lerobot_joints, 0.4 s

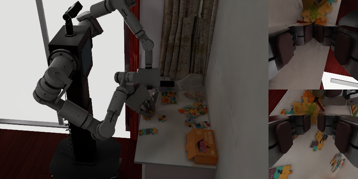R joints 144 -90 31 96 -146 90 -61, 489 13 21, 42 37 -83, 64 52 56, 27. L joints 153 -108 -101 -74 152 35 80, 471 72 12, 6 -33 -94, -99 -17 0, 20. Camera 539 -1560 1284, -9 82 -56, 99 10 0
{"right_j1.pos": 144.3, "right_j2.pos": -89.7, "right_j3.pos": 31.3, "right_j4.pos": 96.1, "right_j5.pos": -146.2, "right_j6.pos": 89.8, "right_j7.pos": -60.8, "right_grip.pos": 27, "left_j1.pos": 153.2, "left_j2.pos": -107.7, "left_j3.pos": -100.6, "left_j4.pos": -74.4, "left_j5.pos": 152.4, "left_j6.pos": 34.6, "left_j7.pos": 80.1, "left_grip.pos": 20}

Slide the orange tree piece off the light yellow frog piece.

{"right_j1.pos": 144.3, "right_j2.pos": -89.7, "right_j3.pos": 31.3, "right_j4.pos": 96.1, "right_j5.pos": -146.2, "right_j6.pos": 89.8, "right_j7.pos": -60.8, "right_grip.pos": 26, "left_j1.pos": 153.1, "left_j2.pos": -108.3, "left_j3.pos": -100.7, "left_j4.pos": -73.3, "left_j5.pos": 152.3, "left_j6.pos": 35.2, "left_j7.pos": 79.1, "left_grip.pos": 20}
